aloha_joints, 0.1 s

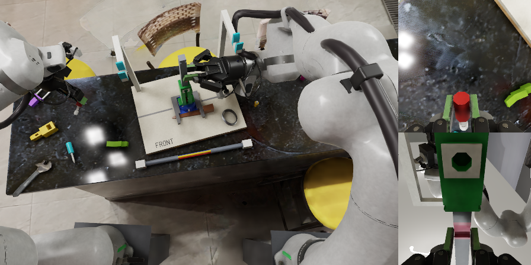R joints 12 42 -2 -108 92 71 33, 483 62 229, -31 91 28, -95 -32 0, 19. L joints 12 5 6 -139 -20 137 61, 452 411 110, -2 -24 -97, -43 -88 22, 18. Camera 75 5 917, 32 2 -95, 4 -100 -1
[0.211, 0.092, 0.108, -2.422, -0.344, 2.390, 1.058, 0.21, 0.210, 0.726, -0.042, -1.885, 1.603, 1.231, 0.582, 0.22]

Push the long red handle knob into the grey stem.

[0.224, 0.023, 0.122, -2.482, -0.440, 2.329, 0.898, 0.00, 0.210, 0.726, -0.042, -1.885, 1.603, 1.231, 0.582, 0.00]
